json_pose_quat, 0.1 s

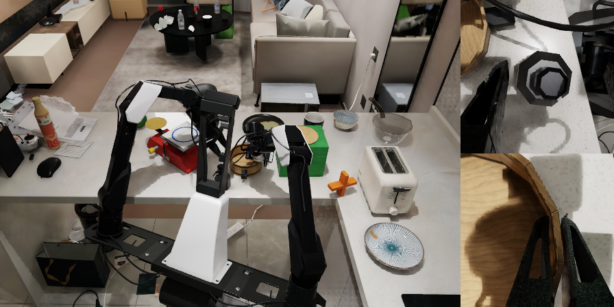R 463 -39 51, 63 8 -77, 13 -99 1, 7. L 318 59 163, -2 -61 -79, -99 -11 11, 60. Camera -623 -373 1003, 71 31 -63, 39 -92 -1
{"right": {"position": [0.463, -0.039, 0.051], "rotation": [0.018, -0.940, -0.062, -0.335], "gripper": 0.007}, "left": {"position": [0.318, 0.059, 0.163], "rotation": [0.250, 0.719, -0.617, 0.200], "gripper": 0.060}}

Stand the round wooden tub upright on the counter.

{"right": {"position": [0.464, -0.039, 0.044], "rotation": [0.017, -0.941, -0.062, -0.334], "gripper": 0.000}, "left": {"position": [0.310, 0.064, 0.155], "rotation": [0.223, 0.706, -0.645, 0.187]}}
